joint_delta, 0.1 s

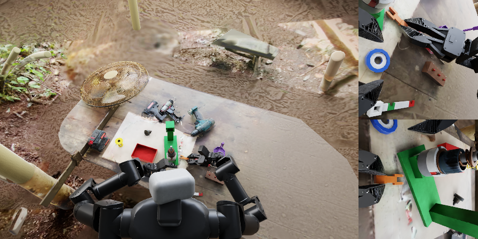R joints -10 -36 20 -111 -6 37 53, 448 -102 12, 29 71 -64, 93 -37 1, 16. L joints -28 48 -51 -130 33 49 -24, 335 -33 49, 14 -76 -64, -99 -17 -1, 70. Camera -123 -17 1357, 55 -2 -83, 0 -100 2

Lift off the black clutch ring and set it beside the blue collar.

R500500500500500501500484 L500500500500500500500501
